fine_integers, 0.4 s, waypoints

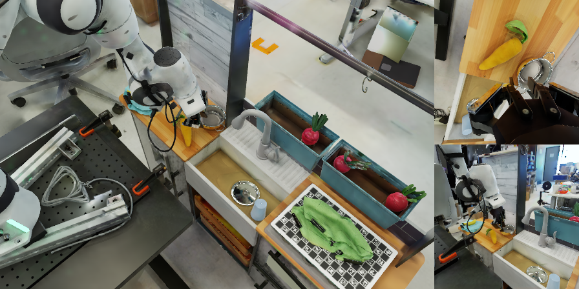R 601 9 67, 26 -4 -97, 87 45 21, 33. Camera 145 -595 1044, 36 42 -83, 75 -66 -1
60129,942,6655,15264,24619,1476,3259

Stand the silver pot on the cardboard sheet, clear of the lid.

61943,358,2008,15137,24206,1882,3187
